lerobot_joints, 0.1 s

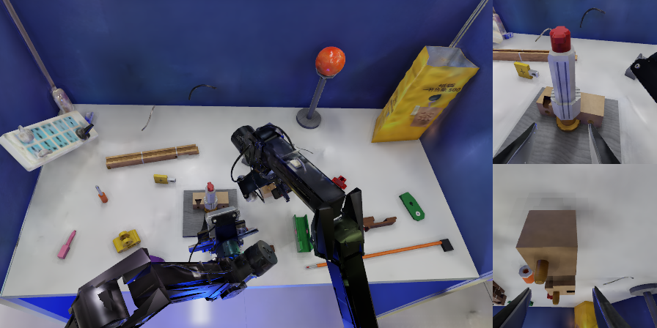R joints 27 134 120 -77 30 -82, 447 -183 67, 16 -46 -87, 95 33 0, 56. L joints -64 122 67 6 -73 -48, 344 0 71, 92 27 -27, 28 -96 -1, 45. Camera -2 9 853, 54 -10 -84, -6 -99 8
{"right_j1.pos": 27.4, "right_j2.pos": 134.4, "right_j3.pos": 119.6, "right_j4.pos": -77.1, "right_j5.pos": 30.1, "right_j6.pos": -82.0, "right_grip.pos": 64, "left_j1.pos": -63.8, "left_j2.pos": 121.5, "left_j3.pos": 66.8, "left_j4.pos": 5.9, "left_j5.pos": -73.1, "left_j6.pos": -48.0, "left_grip.pos": 51}

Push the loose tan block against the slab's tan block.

{"right_j1.pos": 27.4, "right_j2.pos": 134.0, "right_j3.pos": 119.2, "right_j4.pos": -77.1, "right_j5.pos": 30.4, "right_j6.pos": -82.6, "right_grip.pos": 64, "left_j1.pos": -63.8, "left_j2.pos": 121.5, "left_j3.pos": 66.8, "left_j4.pos": 5.9, "left_j5.pos": -73.1, "left_j6.pos": -48.0, "left_grip.pos": 52}
